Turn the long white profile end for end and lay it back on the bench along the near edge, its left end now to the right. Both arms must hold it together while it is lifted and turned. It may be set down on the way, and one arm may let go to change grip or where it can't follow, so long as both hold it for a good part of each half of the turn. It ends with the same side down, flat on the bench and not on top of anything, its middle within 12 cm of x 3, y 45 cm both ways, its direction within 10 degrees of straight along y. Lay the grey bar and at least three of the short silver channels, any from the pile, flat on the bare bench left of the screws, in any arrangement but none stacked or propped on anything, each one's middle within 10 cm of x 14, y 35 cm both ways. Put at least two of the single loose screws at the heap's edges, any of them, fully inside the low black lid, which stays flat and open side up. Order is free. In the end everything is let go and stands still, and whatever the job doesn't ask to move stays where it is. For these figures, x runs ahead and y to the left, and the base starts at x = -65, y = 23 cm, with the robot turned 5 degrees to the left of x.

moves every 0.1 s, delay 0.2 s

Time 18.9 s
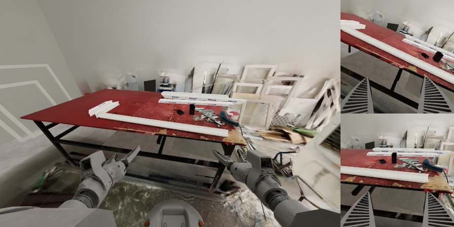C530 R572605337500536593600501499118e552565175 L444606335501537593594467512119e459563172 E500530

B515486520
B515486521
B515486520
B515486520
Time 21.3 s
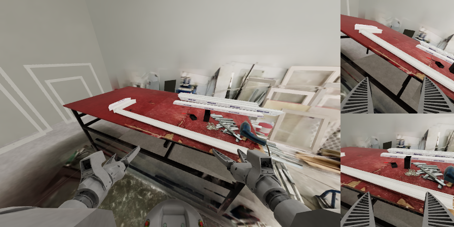C530 R572606338501536593600501499118e551565175 L444606336502537593594467511119e458563173 E500530

B515485521
B515485521
B515486521
B515486520
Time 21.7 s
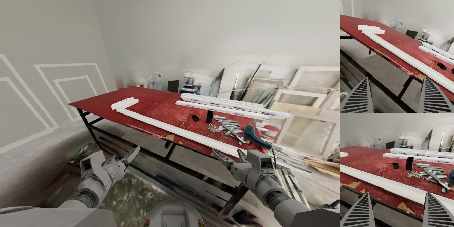C530 R573606335502536593600501498118e549565173 L445606335503537593594467510119e457564172 E500530

B515486520
B515486520
B514485520
B511488515
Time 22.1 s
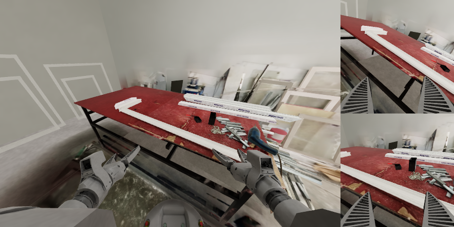C529 R571606338500536593600501500118e551565175 L444606336501537593594467512119e459563173 E500530

B507491509
B504494504
hold
hold
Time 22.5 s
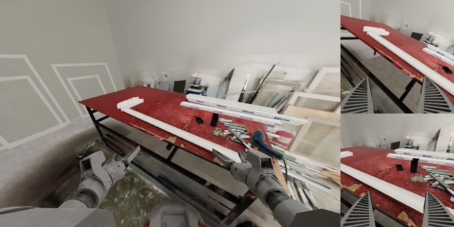C530 R574602338501536593600501499118e552562176 L446602337502537593594467511119e459560174 E500530

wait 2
R491501513499497499500 L501500507500502502500
R482501525497494498500 L502499513499504505500
R479497529498493497500 L502499514499504505500e468522511
R478495531499492497500 L502497517500504506500e461523514
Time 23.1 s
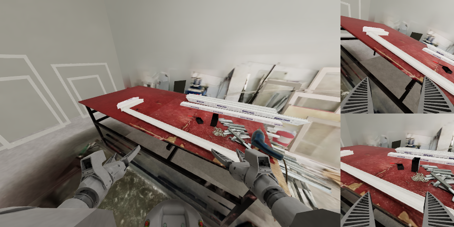C530 R572603340499538593600500501118e554566178 L446602338503537593595469510119e457562175 E500530

R478497532499492496500 L505498519499506507500
R477496535499492496500 L506498520499507507500
R486496524500495497500 L504496514500504505500
R487497524500495497495 L504497515500504505500e477517519
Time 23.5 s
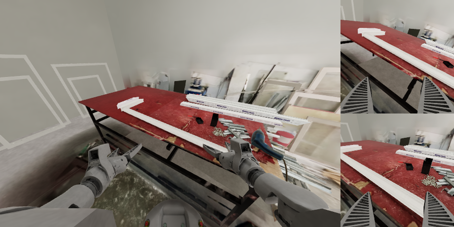C530 R564604350492541591599497510118e560582190 L446602343504539592597476505119e447570180 E500530

R482501527499493496495 L503499518499505507500e472521526
R479500533500491495500 L504498522500507508500
R488498523501495496500 L503498515500505505500
R488498523500495496500 L503499514500504505496
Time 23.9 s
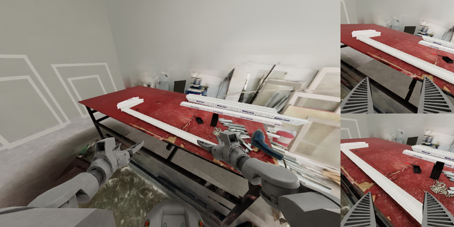C530 R556604361485543589598493520114e567594209 L448601350508540591599486498119e437579190 E500530

R485501527500493495500 L504500517499505507500
R481500534500491494500 L503499521499506508500
R488499522500494496500 L500498515500504506500
R489498523501495495500 L501498515501504506500e478504522
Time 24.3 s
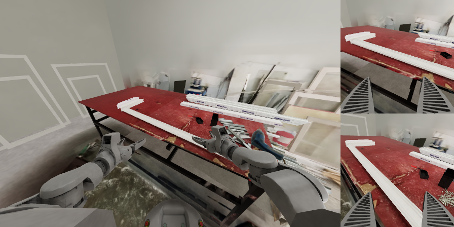C530 R550604371479544587595488529114e573600224 L449601356511541590599493491115e430585200 E500530

R483501528501493494500 L502501517500505507500e473503527
R482502534501491493500 L503500521500506508500
R491499523501494495500 L501499514500504506500
R491498524502494494493 L502499514500504506500
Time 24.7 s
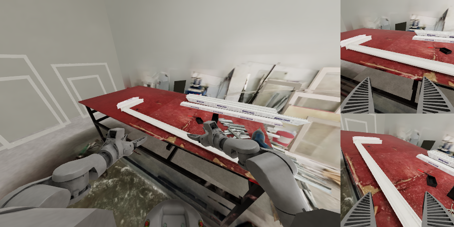C530 R543605380474545585591481538114e579602238 L450601363513542590599502485115e421588210 E500530

R484501529503492492493 L503501517499505507500
R485500534504491490500 L502501521500506509500
R488499536505491488500 L502500524500506510495e469490536
R489499538505491487500 L503500526500507511495e467486539
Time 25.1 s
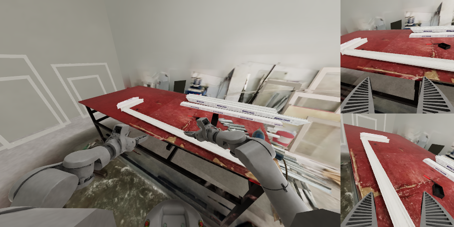C530 R537607390469546583584473547106e585601250 L452601369515543589597510478115e414588221 E500530

R494498531504494490500 L501499521501506509500
R496497531505494489495 L502500522501506510500
R492500533506492485495 L504500527501507512500
R496500535508491483494 L503499532501508514500
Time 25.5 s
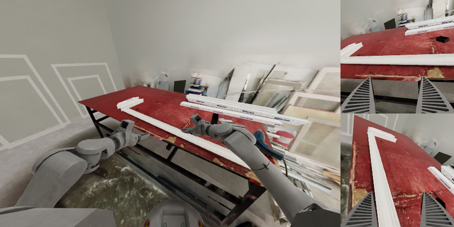C530 R531608401466547581573459554106e591597263 L454602377518545587593522469109e403584234 E500530

R500497534508492483500 L501500533501508514500
R501499529507493482500 L501500533501507514494
R502498528507493482500 L502498533501507514494
R503497525507493482500 L502498533502507514495e485467545
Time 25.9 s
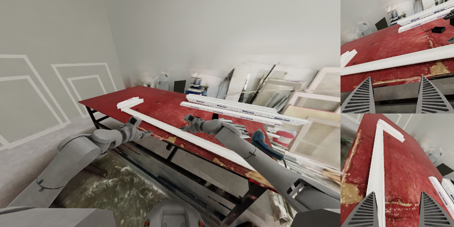C530 R527611412466548581554440559099e597591274 L457604388520549585583537459108e396577250 E500530

R504497522506493482500 L501498533502506515500e488466544
R504496518505493482490 L501498532502506515500
R504495517505493482490 L500496534502506515500
R504494513505492482495 L501496533501506514495
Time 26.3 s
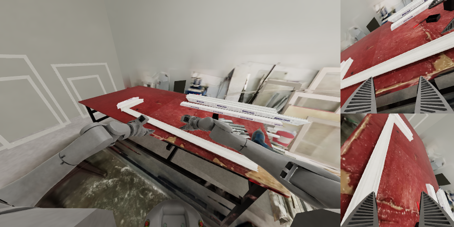C530 R527613419469551581531425559097e600584283 L461608398520553582570552450102e391566267 E500530

R505494510504492483500 L503493533502506514495
R507494506503493482500 L503493531502506514491
R507494504502493482500 L504493529501506514494
R505492504508483471500 L505492528501506513500
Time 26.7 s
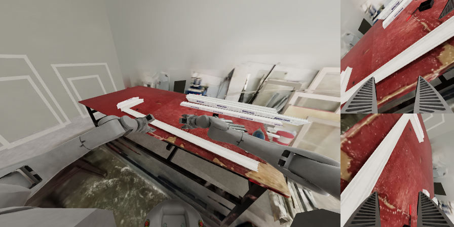C530 R527614422473554579504418557089e603578289 L464612408517557580553563443095e393557282 E500530

R504492506514472460500 L506491527501505513500
R507491507516468455500 L507492524501506513500
R508490508516469454500 L509491522500506513500
R506491506515469454500 L510491520500507513500
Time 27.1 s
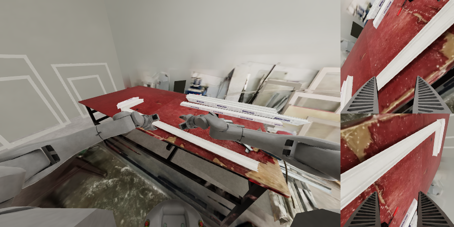C530 R527615421475557578452422541089e608568294 L468614416514562577534570438089e398550295 E500530

R504492506515468455500 L511489518500507512500
R505492506515468455500 L512489516500507512500
R505493505515469455500 L514490514499507512500
R503493505515469455500 L515490511499508512500
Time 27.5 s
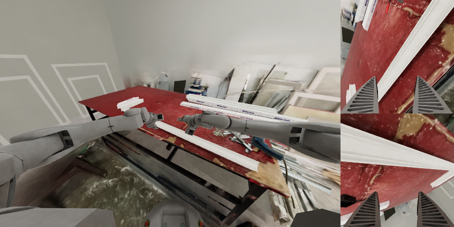C530 R527614422475556579406467494089e613558298 L472615420510566574514573433089e404542306 E500530

R501494504514468455500 L516488510499508512500
R504494495506479466500 L516488506498508512500
R507494486498491478500 L517487504498508512500
R505493475494495484500 L518488503498508512500
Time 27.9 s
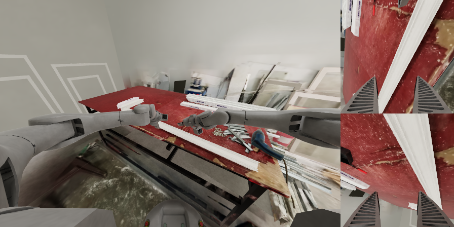C530 R528614422475556579414525455089e613550303 L476616422506570571496571430089e410535313 E500530

R507494468493495484500 L519489502498508512500
R504494480496496490500 L513490503499505507500
R504494480496497491500 L512492504499505506500
R507496472494497489500 L511498502498506509500
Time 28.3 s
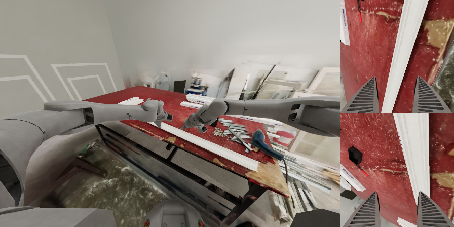C530 R532613412485568572430544444089e611542308 L483614421501575566475564428089e420526320 E500530

R504495476496496491500 L511496502498505507500
R505498478495496491500 L513498504498505507500
R507502475494496490500 L512504503498506508500
R506502479495496491500 L513504503498506507500e517497506
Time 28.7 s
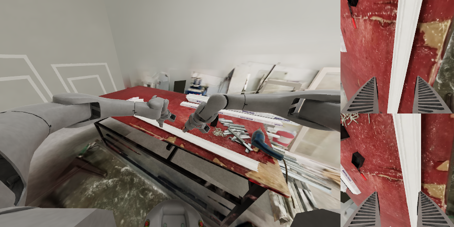C530 R534614402492575566438548438089e609538310 L487615421498578563464558427089e426522323 E500530

R503508488496497494500e494489506 L509505506499504504500
R502512495497498496500e495491506 L505509506499502503500
R500508501499499498500 L503511505499502502500
R500506502500500498500 L503509504
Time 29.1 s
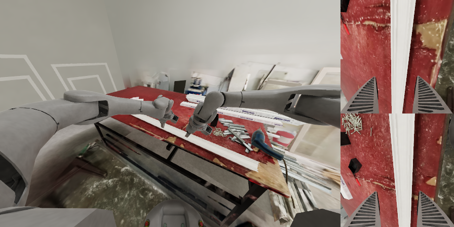C530 R537617394497580560447549431089e607536312 L490618422495579561455553428089e432521325 E500530

R501507500 L502508504500501502500
R501507499499500499500 L502507503
R501507499498500499500e498492503 L503504503
R501506499e498490503 L502504503500501501500
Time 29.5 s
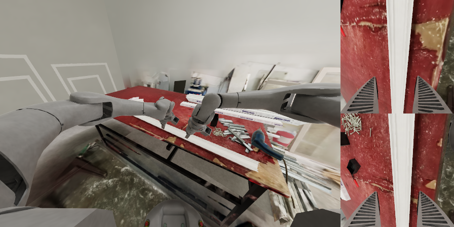C530 R537620394499581559448550431089e605535314 L491621423495580560453551428089e435523326 E500530

R499500503500499499500 L501504503
R499502502 L501504503
R501502502 L501503502500501501500
hold
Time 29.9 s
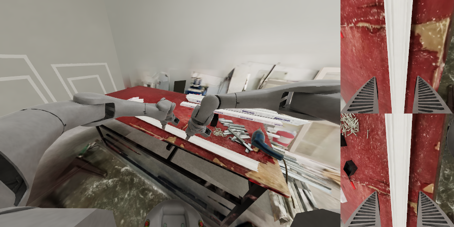C530 R537623393500582557450550429089e605533314 L492623424494580560452550428089e437523326 E500530

hold
L499498502
L499498502
L499499501
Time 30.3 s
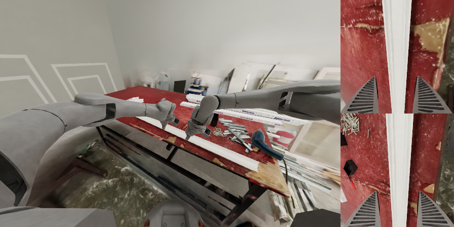C530 R537623393500582557450550429089e604533314 L492624424494580560451550429089e438524326 E500530

L499498501
L500498501
L500498502
L500499502
L500499501
L500499501
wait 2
R499511505 L499509508
R498522511 L498520515
R496527511499500500491 L499525516500500500492
R496523509499500500491 L500523513500500499492
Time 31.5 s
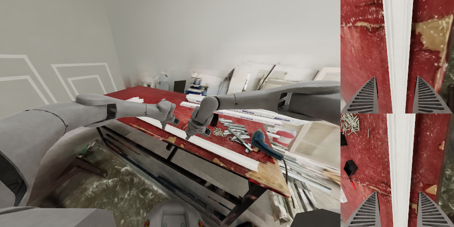C530 R538625395500581558450550429089e604534315 L492626427494580560450550429089e439525326 E500530

R497519508 L501519510
R498514505 L500515507
R498511504 L501512506
R498509504 L502510505
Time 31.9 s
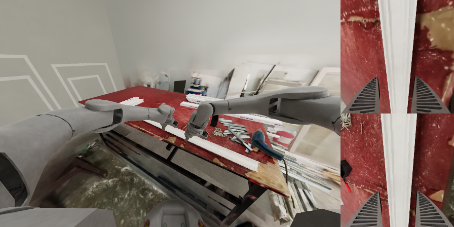C530 R537633400501582558450550429079e601538316 L491634432494579561450550429081e443530327 E500530

R498509504 L502509504
R498507503 L502507503
R498506502 L501506502
R498505502 L501505502
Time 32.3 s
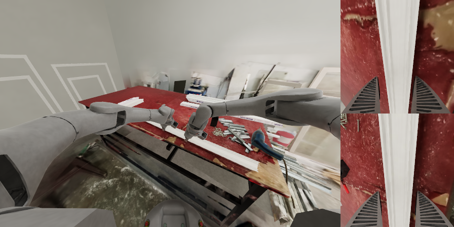C530 R537636401501582557450550429079e600540316 L491637434494579561450550429081e445532327 E500530

R498505501500500500490 L502505502499500500489
R499505500500500500490 L503504501499500500489
R500505500500500500490 L503504500499500499491
R500504501 L502503501
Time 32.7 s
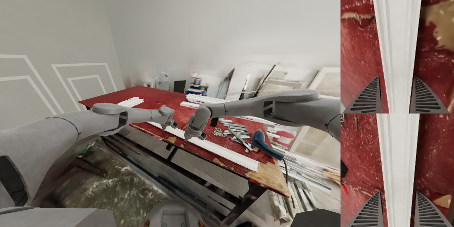C530 R537638403501582557450550429075e599540316 L491638436494579561450550429075e447533327 E500530

R499502500500500500487 L502502501500500499460
R498501499500500500489 L502501500500500500460
R497502497499500500493 L502500500500500500460
R497502497499499500493 L502500500500500500460
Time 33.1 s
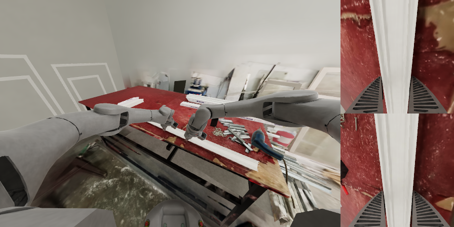C530 R538639403501581558450551430062e599541316 L491640436494580560450550429064e448533327 E500530

R497502497499499500493 L502500500500500499460
R497501497
R497502497 L502500500
R497502497 L502500500
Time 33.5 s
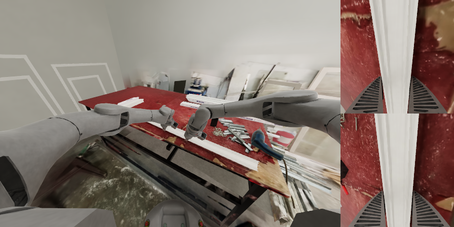C530 R538639404501581558450551430062e599541316 L491640436494580560450550429064e448533327 E500530

R497502497 L502500500
R498501497 L503500500
R498502497 L503500500
R497502497 L502500500
R497502497 L502500500
R498501497 L502500500
R498501497 L502500500
R498502497 L502500500
R497502497 L502500499
R497502497
R497501497
R497487497 L502486500
R498474497 L502472500
R497454500 L501453502
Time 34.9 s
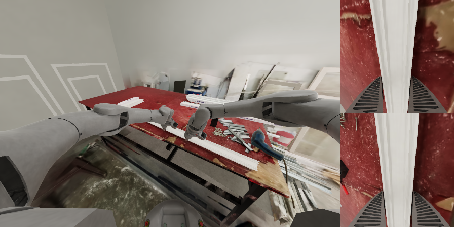C530 R538639403501582557450550429062e599540316 L491640435494580560450550429064e447532327 E500530

R496442503 L500439505
R493436502499500503490 L498433506500500502490
R490436501497501505490 L495433505497501504490
R474445496494503506490 L482441503495504505490
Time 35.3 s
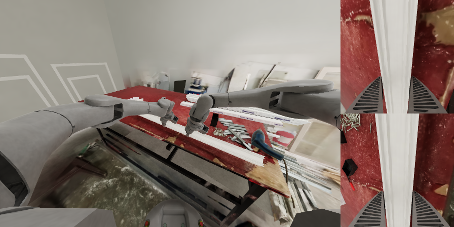C530 R535628401501583555450548428062e597537317 L488629433494582558450547427064e441529326 E500530

R460454492493505507490e471463514 L470449502494506506490
R456468491494505506490e469468513 L466465501494506506490
R459477493496505505490 L470476502495505505490
R461484491496504504490 L471483500496505505490
